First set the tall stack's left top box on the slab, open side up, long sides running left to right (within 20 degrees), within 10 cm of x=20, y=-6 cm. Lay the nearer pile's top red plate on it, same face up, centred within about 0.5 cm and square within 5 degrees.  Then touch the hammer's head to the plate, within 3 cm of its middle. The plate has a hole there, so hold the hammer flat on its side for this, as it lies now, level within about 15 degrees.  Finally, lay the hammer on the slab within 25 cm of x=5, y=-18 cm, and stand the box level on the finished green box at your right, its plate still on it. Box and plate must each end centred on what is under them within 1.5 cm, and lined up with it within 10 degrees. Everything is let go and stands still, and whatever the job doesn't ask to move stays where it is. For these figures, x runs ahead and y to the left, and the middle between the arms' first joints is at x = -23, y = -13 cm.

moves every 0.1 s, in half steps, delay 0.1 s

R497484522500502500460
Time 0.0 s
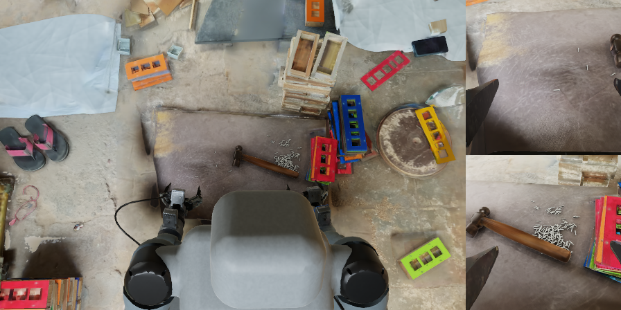C573 R558829329485558580599502516101e588756187 L456831327509557582599498490102e436754183

R492466544498506500460
R486436577500508500460
R481424591500510500479e504570570
R481418597502510500491e511574586
R479422591502506498500
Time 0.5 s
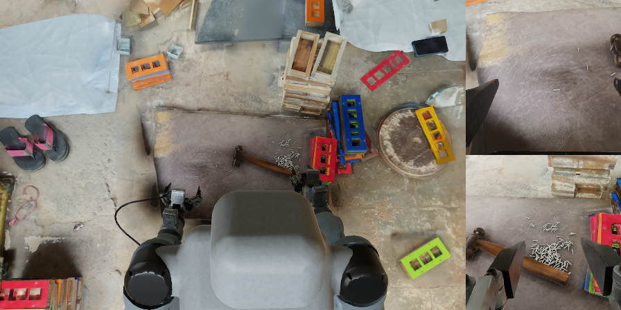C573 R557817345492561579600502508053e590766200 L456831327509557582599498490102e436754183

R483428585502506498500
R483430585500508500500e621534657
R487434587500508498500e643516688
R487434593500506494500e599508691
R486438601502508496500
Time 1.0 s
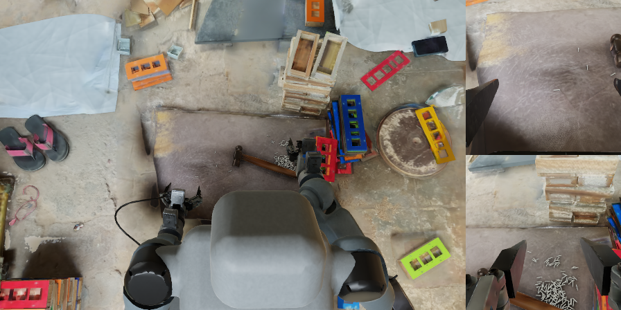C573 R554804364498563578600502500052e603776231 L456831327509557582599498490102e436754183

R488442605500510496500
R490448609498512498500e499494668
R494446616500512496500
R497454620500514498500
R495462618498516498500
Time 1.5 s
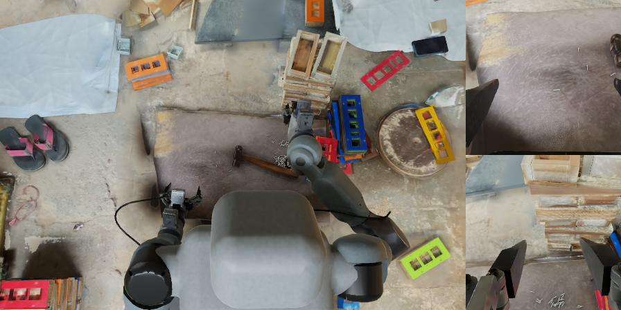C573 R551790390507564577600500490052e605776271 L456831327509557582599498490102e436754183

R501470620498518498500e455470625
R499474620498516500500e457460619
R503480618498516498500
R502486614496518498500
R505494590496514500500e470450580
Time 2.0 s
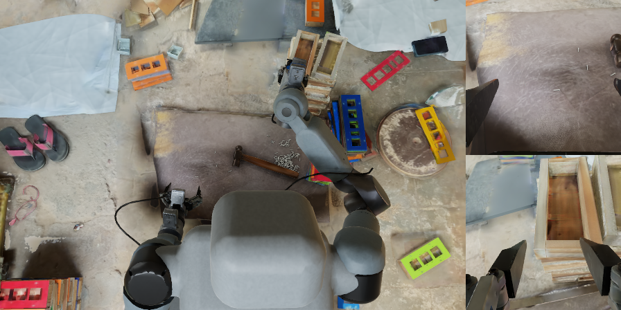C573 R550782422519565574597500475052e593769300 L456831327509557582599498490102e436754183

R508496568498510500500e495448562
R510498535500506498500
R503502512
R498504500
hold
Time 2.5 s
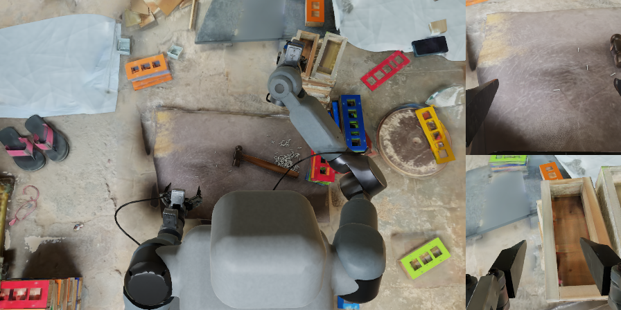C573 R551782430522566572596500471052e590762310 L456831327509557582599498490102e436754183

hold
R501516514
R504532528500498500500
R508544534e519472519
R512544535e523464523
R518538533
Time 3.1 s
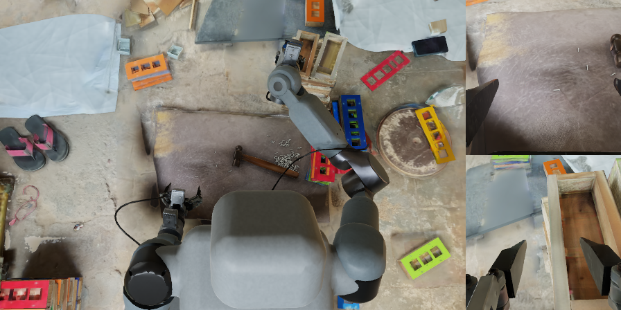C573 R551789437521565573596501472052e591760312 L456831327509557582599498490102e436754183

R516540527
R511538523
R507534522e507480514
R505518512e511480511
R510502505
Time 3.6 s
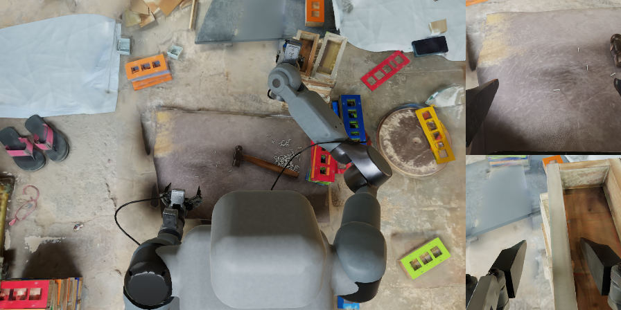C573 R553797442521566572596500472052e592756315 L456831327509557582599498490102e436754183

R506498502
hold
hold
hold
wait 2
R500500500500498500460
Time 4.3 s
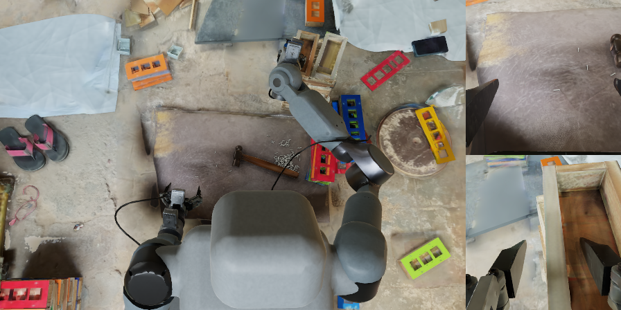C573 R553797442522566572596500471052e592755315 L456831327509557582599498490102e436754183

R500500500500498500460
R500500498500500500460
R496500498500500500477
R496500500500500500486
R496500500500498500486
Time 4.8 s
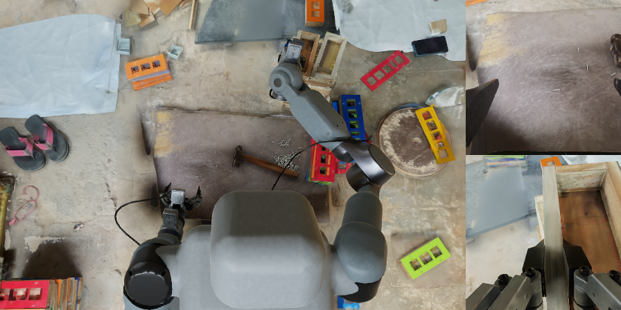C573 R554797442522566572596500472014e593755315 L456831327509557582599498490102e436754183

R498500500500500500486
R500474500
R500450500
R496424500502498500490
R498416498e523464517
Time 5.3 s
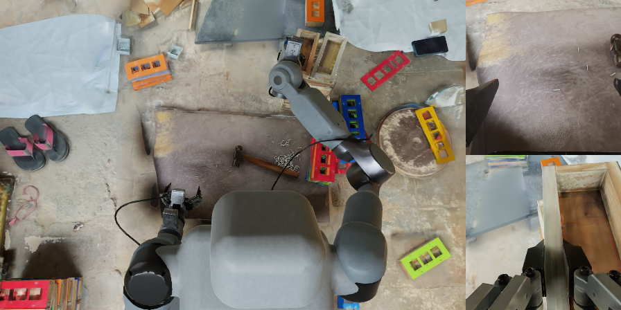C573 R553790441522566572596499472014e594753316 L456831327509557582599498490102e436754183

R489436475502490500490e542468504
R480452457502484500490
R464482426500474500490
R451494407502468500490
R446500395502466500490e580482455
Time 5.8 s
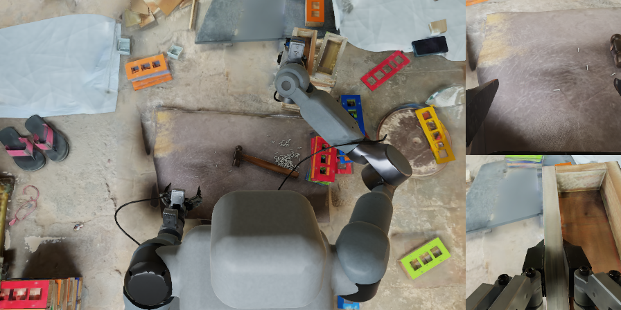C573 R548781431512566574599499485014e604749313 L456831327509557582599498490102e436754183

R440500391500464500490e576468460
R444494395502464500490
R444496395502466500490
R446504391500466500490
R444504391500464500490e554462465
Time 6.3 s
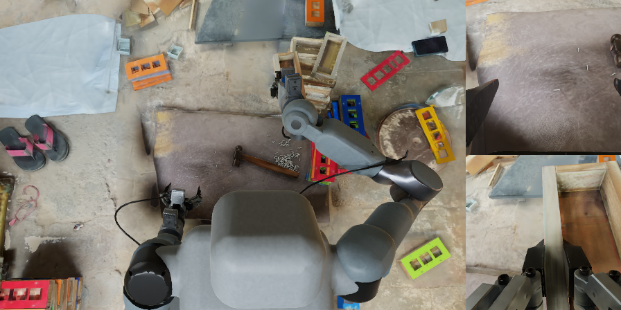C573 R533782402487566574598500517014e621745301 L456831327509557582599498490102e436754183

R446514395500464500490e552456467
R446520399502462500490
R446536403502462500490
R448550403500462500490
R449562411498462500490e521482479
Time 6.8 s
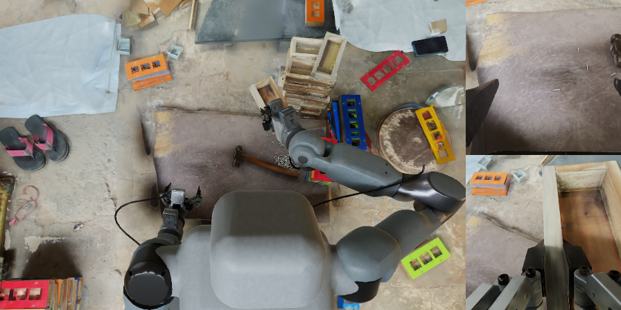C573 R520789377463565566587499549014e631739292 L456831327509557582599498490102e436754183

R451568419498464500490e515482489
R456578430500464498490
R458588436500464498490
R465596442498466498490
R461596442498468498490
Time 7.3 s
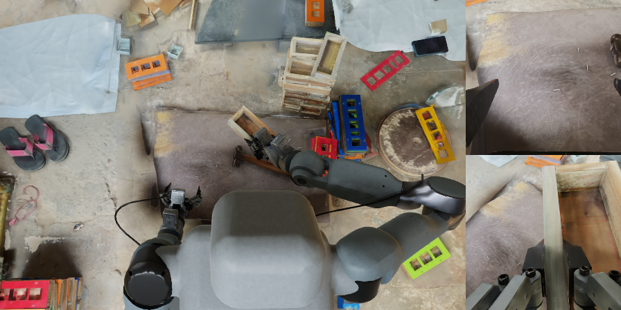C573 R507808358443565550566499576014e632739290 L456831327509557582599498490102e436754183

R461594444498468500490
R459594442498466500490
R463596446498466498490
R461594446500466498490
R463594446500466498490e463542516
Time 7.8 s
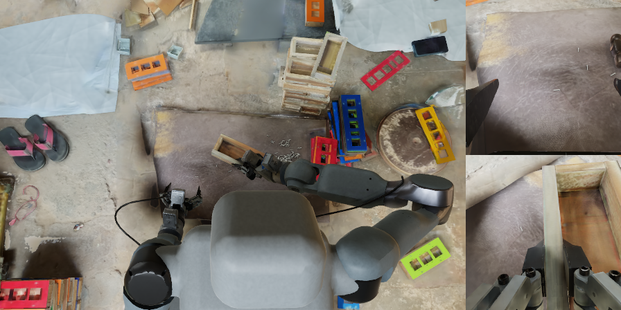C573 R495830343430565530539499592014e626745294 L456831327509557582599498490102e436754183

R461596444500466498490e457546514
R461598448498468500490
R463596450500468500490
R480602469500478498490
R491604484500490498490
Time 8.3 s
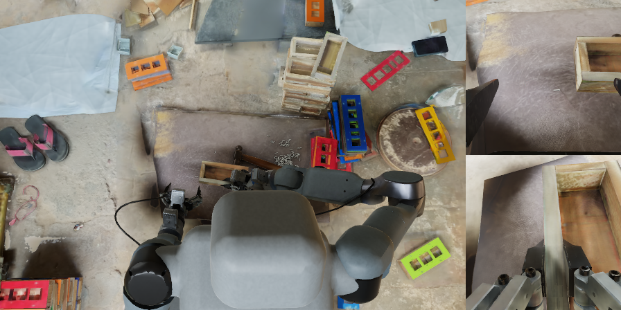C573 R484853329424565509511499599014e615755299 L456831327509557582599498490102e436754183

R504586498
R506564500
R504542504e483524487
R502532502e485522487
R502518504
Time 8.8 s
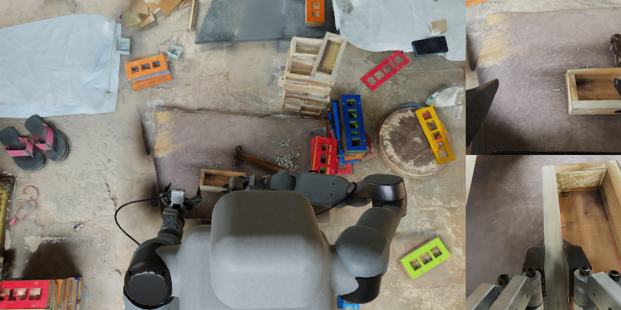C573 R485868328425566508510499600014e608761299 L456831327509557582599498490102e436754183

R500506504
R500502504
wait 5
R500500502500500498534
R500498502500500498534
R500470502500500500529
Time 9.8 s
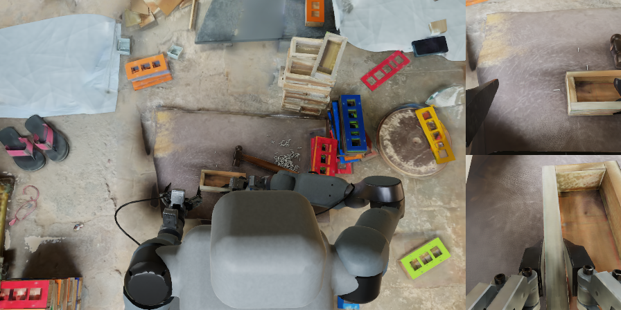C573 R485869329425566508510499599037e609761298 L456831327509557582599498490102e436754183

R500442500500500500510
R514430505500506502540
R526430507498514502540
R561458511498528500535
R577474516498536500516
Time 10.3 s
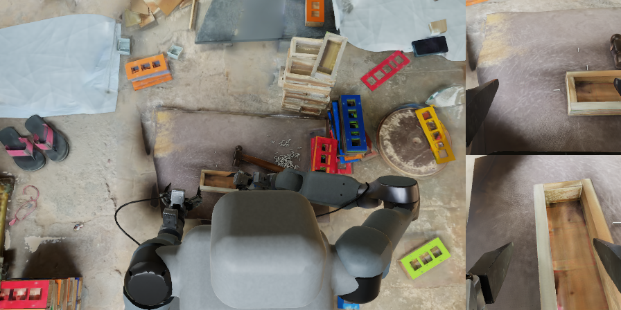C573 R492856333427566517522498598086e618756293 L456831327509557582599498490102e436754183

R597492513496542498506
R601490516496544500500e558484419
R601490516496544500500e552486419
R601492518496546500500
R599490520498546500500
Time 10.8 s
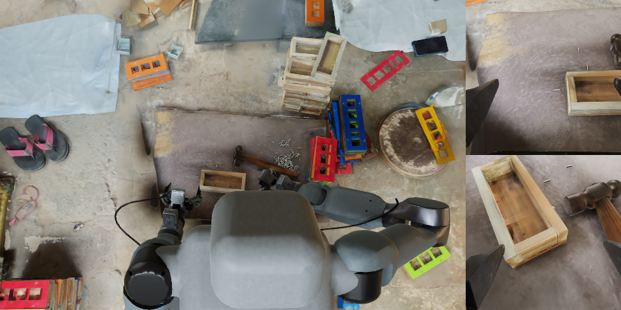C573 R519855339440568543558500581092e631751277 L456831327509557582599498490102e436754183

R601492518498546500500
R603492520496546500500
R601492520496544500500
R601492522498544500500e518486455
R601494520498546498500e514490457
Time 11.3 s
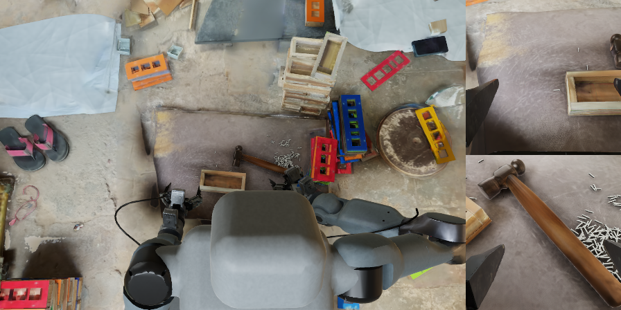C573 R544855345460569560584501554092e637746268 L456831327509557582599498490102e436754183

R603494520496546498500
R601492522498544500500
R604492526498546500500
R603494522498546498500
R602492524498544498500
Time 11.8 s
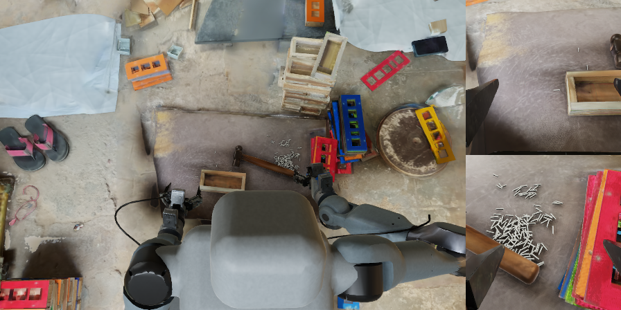C573 R571854351490571570599500515092e639744261 L456831327509557582599498490102e436754183

R597494523498542500500e501504480
R579494520500532498500e499506482
R557498513500524500500
R522500505498512502500
R506498502
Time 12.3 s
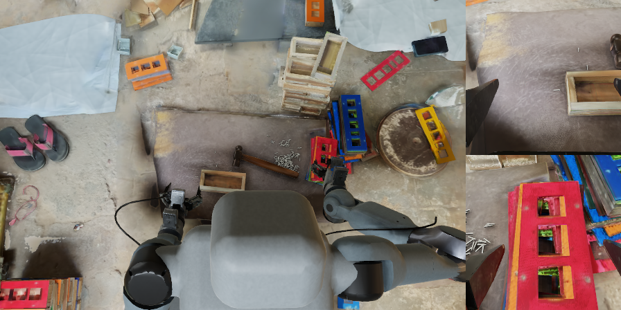C573 R592853356511572569599499485092e639744258 L456831327509557582599498490102e436754183

hold
hold
hold
hold
hold
hold
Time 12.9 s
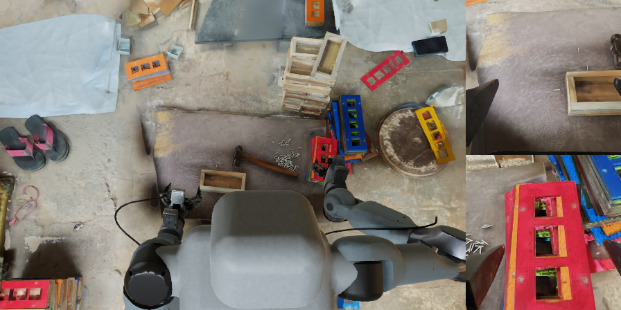C573 R591853356511572568599500485092e639745258 L456831327509557582599498490102e436754183

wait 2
R500520508
R501538518
R501542518
R505534514
R503528512
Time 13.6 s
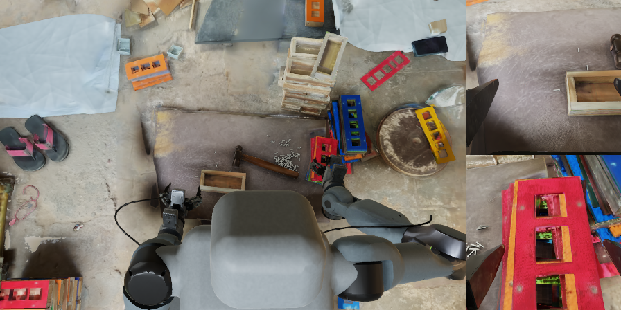C573 R591858359511572568599500485092e637748260 L456831327509557582599498490102e436754183

R503526512
R502516506
R502508500
hold
hold
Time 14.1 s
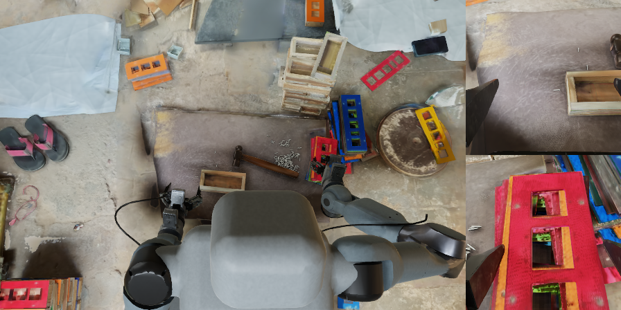C573 R592862361511572568599500485092e635751261 L456831327509557582599498490102e436754183

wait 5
R498500500500500500476
R498500500500500500476
R498476500500500500482
R500454500500500498487
R480444501502490500487
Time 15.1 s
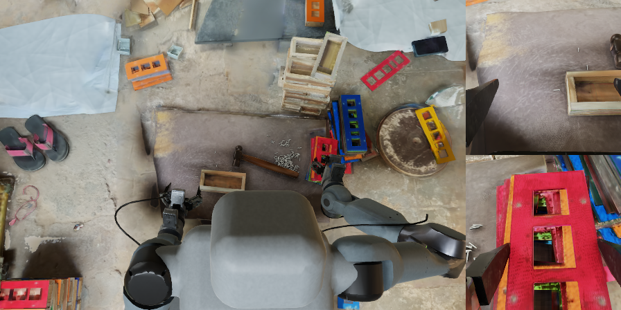C573 R592859360512572568599499485081e636749261 L456831327509557582599498490102e436754183

R458446500502482502487
R436466496500474502490
R418482495500466500490
R411494491500462500490
R411496491500462502490
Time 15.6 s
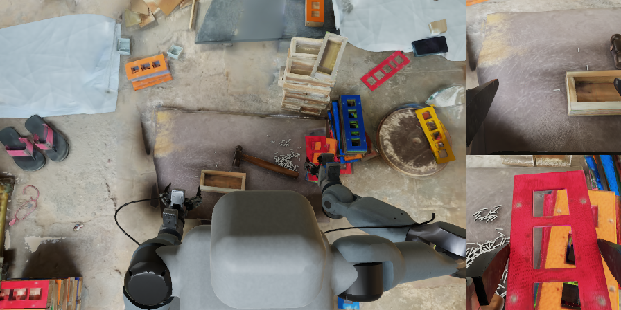C573 R576852359494572569600499510081e638745261 L456831327509557582599498490102e436754183

R409496491500462502490e492512502
R409494493500464500490e490516503
R411494491500464500490
R409494493500462502490
R411494493500462502490
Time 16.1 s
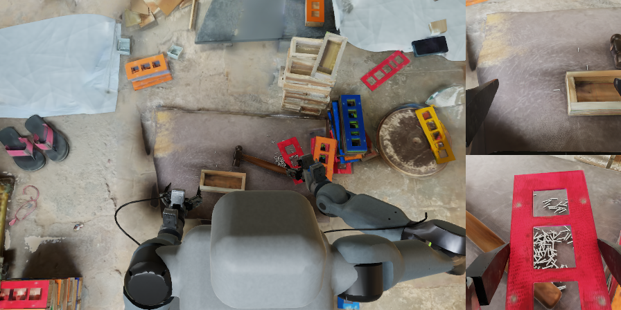C573 R553852356471572563590500543081e636748264 L456831327509557582599498490102e436754183

R416496495502464500490
R418498495502464500490
R413498493500462500490
R418498495500462498490
R418496497500464500490e474526530
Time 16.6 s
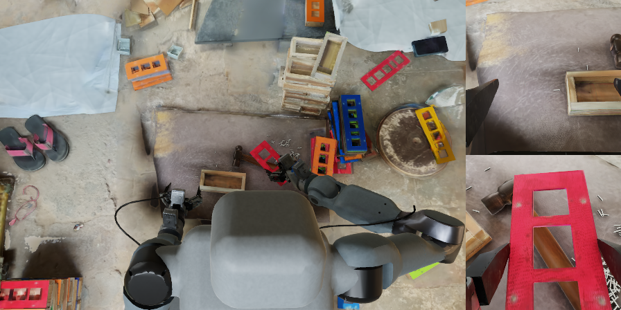C573 R531852353451572549571499571081e632751272 L456831327509557582599498490102e436754183

R418498495500464500490e470528532
R418498497500464500490
R418496499502464500490
R418496499502464500490
R420500494500464498490
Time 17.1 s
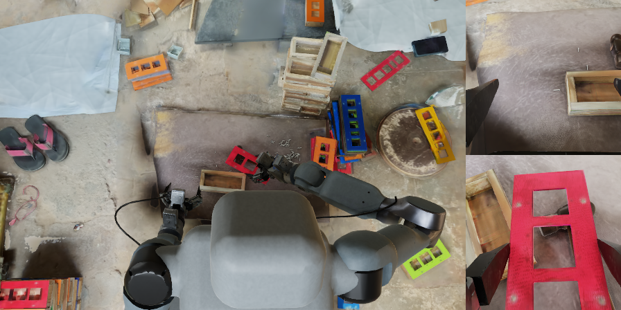C573 R509851350437572530543500590081e624757282 L456831327509557582599498490102e436754183

R418500497500464498490
R422498498502464500490
R426498498502466500490e445516551
R444500501502474500490e454514539
R458498504500482500490
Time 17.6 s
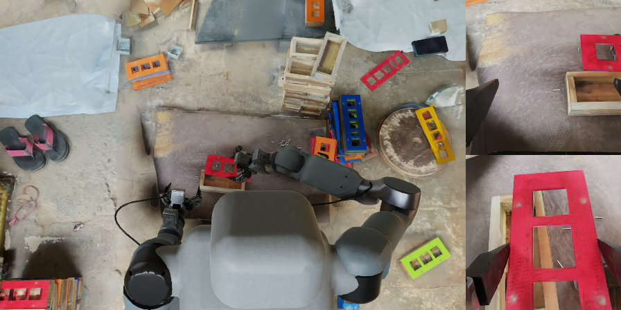C573 R489851347431572510514500599081e613760295 L456831327509557582599498490102e436754183

R482500507500492498490
R494498506
hold
hold
hold
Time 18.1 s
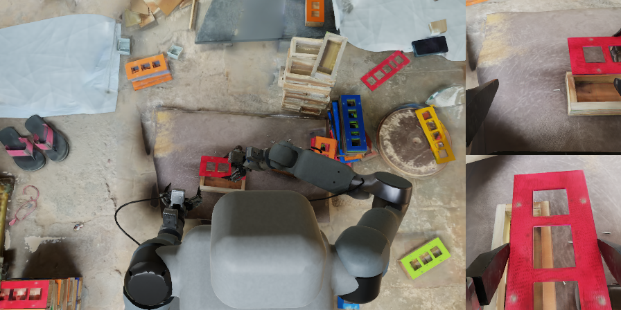C573 R487851347431572507510500599081e609760298 L456831327509557582599498490102e436754183

hold
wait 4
R499512480
R496524458
R495536442
R495536446496498502490
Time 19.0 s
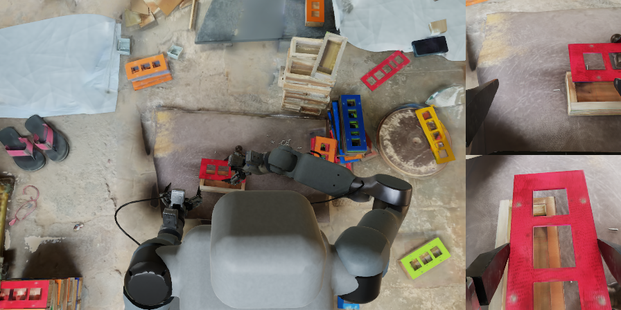C573 R486855342431572508510499599081e609762296 L456831327509557582599498490102e436754183

R496530466
R499530482
R498528492
R500530496
R502520498
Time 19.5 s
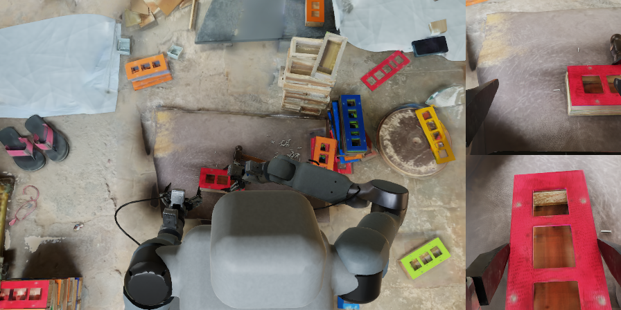C573 R486861337431572506510501600081e608764294 L456831327509557582599498490102e436754183

R502510498
hold
hold
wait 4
R498498500500500500516
R498498500500500500516
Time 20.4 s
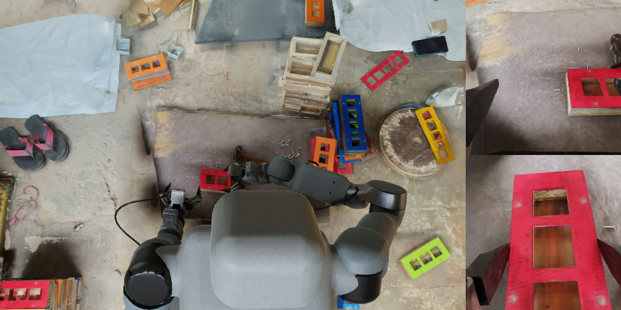C573 R486863337431572506510501600083e608764294 L456831327509557582599498490102e434755185

R500474500500500500518 L515506509498512502460e453504521
R502452500500500500509 L529512516496524506460e430512538
R516436501502502502500 L544516530495538510460
R532436498502504502500 L556522533493548510477
R564452492500508500500 L554520541495550512489
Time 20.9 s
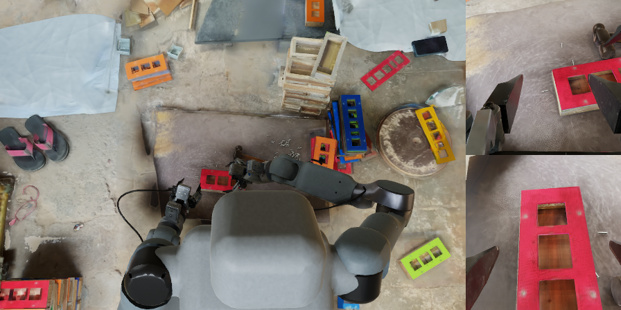C573 R490853336431572507511500599100e615760291 L465834332526561575594502465054e421758195

R582460489500510500500 L554522541495550512500
R597470485500512498500 L558524541495552512500
R597468483500512500500e570454434 L556524541495552514500
R597466483500512500500e566452432 L554524541493550514500
R599466482500512500500 L554524541493550512500
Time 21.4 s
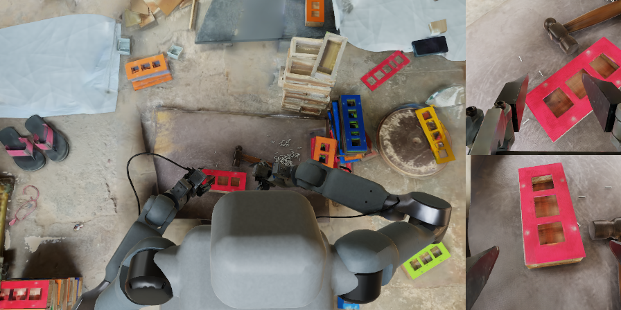C573 R511846334433573514520500598100e630750281 L478839339547569555571508430051e406765220

R597466485502512500500 L552522543495550512500
R599468486502512500500 L552526541495550514500
R595470485500512500500 L552524543495550514500
R593472487500512498500 L553524545495550512500
R569478488500508498500 L555524545493550512500
